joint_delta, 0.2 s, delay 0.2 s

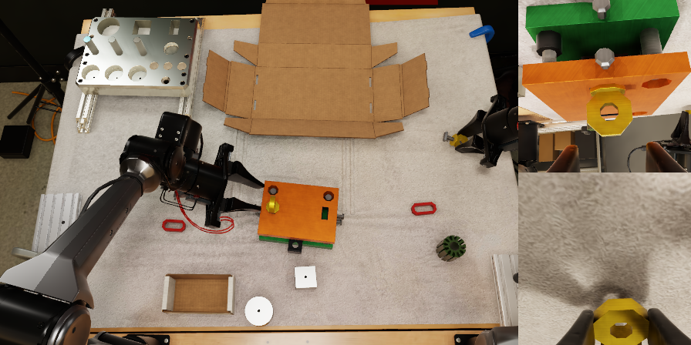R joints -14 113 -74 55 -25 94, 401 -322 26, 14 40 -90, -95 31 -1, 29. L joints -14 89 -51 46 51 -101, 264 89 112, -9 -78 -61, 99 -14 3, 36. Camera 11 33 853, 37 6 -93, 0 -100 -7

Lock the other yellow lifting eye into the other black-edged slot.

R514420573471449341477 L458420518469396569498
